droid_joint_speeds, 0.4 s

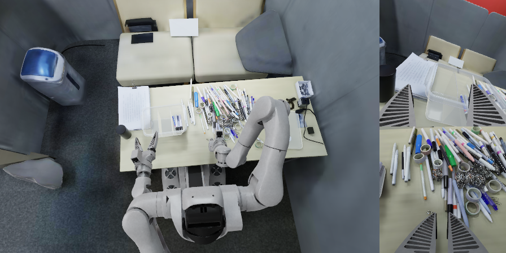R joints 47 -15 -160 -160 152 64 -48, 342 -135 81, 47 -2 -88, -5 -100 0, 23. L joints 141 -18 -10 -167 -18 31 -11, 354 272 207, 93 3 -37, 15 -94 31, 119. Camera 33 34 1272, 32 -1 -95, -6 -100 -1

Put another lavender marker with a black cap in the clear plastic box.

[-0.10, 0.15, -0.14, -0.02, 0.05, 0.26, 0.16, 0.81, 0.00, 0.00, 0.00, 0.00, 0.00, 0.00, 0.00, 0.01]
